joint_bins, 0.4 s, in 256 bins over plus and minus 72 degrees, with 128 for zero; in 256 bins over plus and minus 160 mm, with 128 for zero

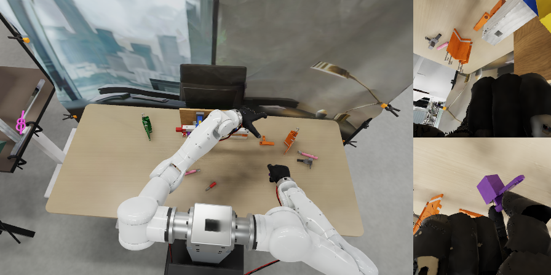R joints -127 -31 87 -118 -53 16 5, 359 -300 83, 14 28 -95, -97 23 -7, 10, tips -15 -142 199, -12 -155 192, -21 -125 110, -6 -125 109, 8 -117 98. L joints 43 -94 -48 -75 53 -2 -47, 513 -187 273, -26 -56 -79, 93 -35 -6, 93, tips -69 79 201, -51 215 202, -19 123 108, -9 124 93, 8 116 92. Camera -135 20 1262, 50 2 -86, 7 -100 2

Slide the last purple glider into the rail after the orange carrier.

183 107 70 130 66 135 193 0 128 128 128 128 128 128 128 128 128 128 128 128 128 128 128 128 128 128 128 128 128 128 254 128 128 128 128 128 128 128 128 128 128 128 128 128 128 128
